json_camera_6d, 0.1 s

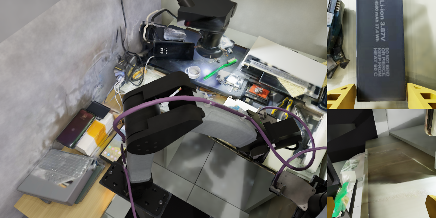R 325 240 541, 7 45 89, 63 -71 31, 93. L 262 105 713, 28 12 95, 82 49 -30, 49. Camera 868, 0 -55 -83
{"right": {"position": [0.325, 0.240, 0.541], "rotation": [-0.774, -0.540, 0.330, 0.629, -0.713, 0.308], "gripper": 0.093}, "left": {"position": [0.262, 0.105, 0.713], "rotation": [0.500, -0.865, -0.040, 0.819, 0.487, -0.302], "gripper": 0.049}}

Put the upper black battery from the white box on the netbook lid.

{"right": {"position": [0.325, 0.239, 0.541], "rotation": [-0.774, -0.540, 0.331, 0.629, -0.714, 0.308], "gripper": 0.093}, "left": {"position": [0.268, 0.101, 0.713], "rotation": [0.462, -0.883, -0.080, 0.839, 0.464, -0.284], "gripper": 0.045}}
